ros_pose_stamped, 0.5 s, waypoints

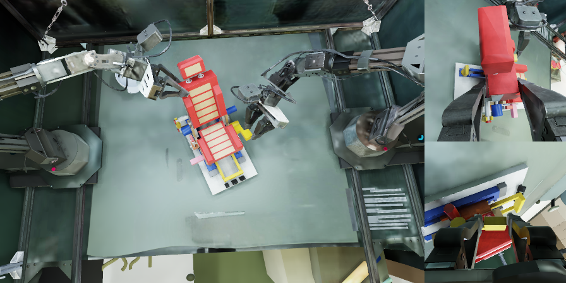R 18 -101 95, -55 51 -66, -83 -35 43, 30. L 107 83 233, -5 -82 -57, -80 -31 51, 39. Camera -204 20 861, 26 -1 -97, -6 -100 -1
right_pose: {position: {x: 0.0185, y: -0.1006, z: 0.0952}, orientation: {x: -0.711, y: 0.570, z: 0.411, w: 0.026}}
right_gripper: {position: 0.0298}
left_pose: {position: {x: 0.1068, y: 0.0827, z: 0.2327}, orientation: {x: 0.786, y: -0.407, z: 0.191, w: 0.424}}
left_gripper: {position: 0.0388}

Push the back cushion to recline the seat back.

right_pose: {position: {x: 0.0183, y: -0.1007, z: 0.0952}, orientation: {x: -0.712, y: 0.569, z: 0.410, w: 0.027}}
right_gripper: {position: 0.0000}
left_pose: {position: {x: 0.1221, y: 0.0880, z: 0.2193}, orientation: {x: 0.789, y: -0.371, z: 0.148, w: 0.467}}
